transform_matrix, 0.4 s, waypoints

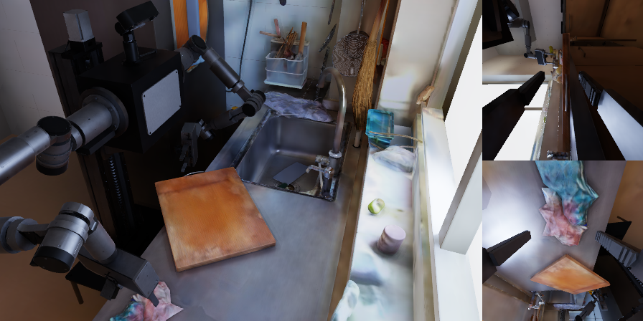R 305 -534 108, 3 25 -97, -99 12 0, 92. L 101 58 20, 25 -97 -1, -1 1 -100, 49. Camera 701 -946 822, -28 78 -56, 94 34 0
right matrix: -0.116 -0.993 0.034 0.305 -0.960 0.121 0.252 -0.534 -0.254 -0.003 -0.967 0.108; gripper: 0.092
left matrix: -0.967 -0.005 0.253 0.101 -0.253 0.010 -0.967 0.058 0.002 -1.000 -0.011 0.020; gripper: 0.049

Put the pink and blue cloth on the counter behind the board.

right matrix: -0.118 -0.993 0.030 0.300 -0.960 0.122 0.252 -0.519 -0.253 0.001 -0.967 0.031
left matrix: -0.967 -0.003 0.253 0.101 -0.253 0.009 -0.967 0.058 0.001 -1.000 -0.009 0.020; gripper: 0.050
